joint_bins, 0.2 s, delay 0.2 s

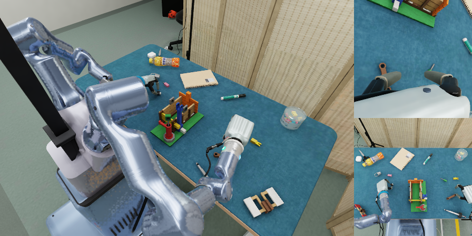R joints -14 -91 64 -83 -156 36 39, 376 -321 164, 29 49 -82, 89 19 42, 38, tips -6 67 134, -4 126 141, -12 86 85, -30 85 81, -49 91 78. L joints -43 -115 -34 -77 21 79 44, 455 187 25, 30 -41 -86, 81 58 0, 36, tips -8 66 135, -6 124 142, 5 86 86, 23 87 81, 41 93 79. Camera -130 -521 780, 49 47 -73, 68 -73 0

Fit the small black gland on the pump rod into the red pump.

128 128 128 128 128 128 128 100 128 128 128 128 128 128 128 128 128 128 128 128 128 128 128 126 125 128 136 128 124 125 104 128 128 128 128 128 128 128 128 128 128 128 128 128 128 128
